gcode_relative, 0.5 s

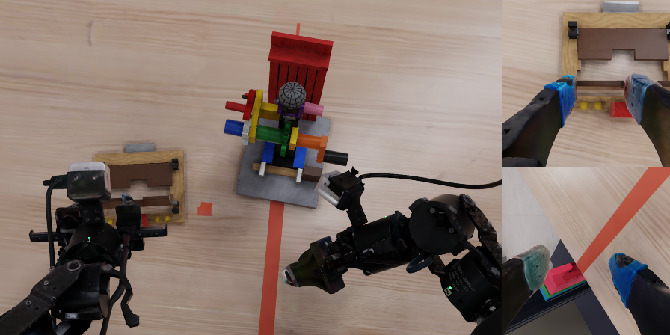R 202 -39 86, -21 72 -67, 43 -54 -72, 44. L 276 216 66, 71 10 -70, 14 -99 0, 35. Camera 45 9 909, 33 3 -94, 9 -100 0

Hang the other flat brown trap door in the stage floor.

T1 G91 G1 X0.0 Y0.0 Z0.0 A0.0 B0.0 C0.0 S44.6
T2 G91 G1 X-2.1 Y1.9 Z-7.1 A1.0 B0.3 C-0.3 S0.0
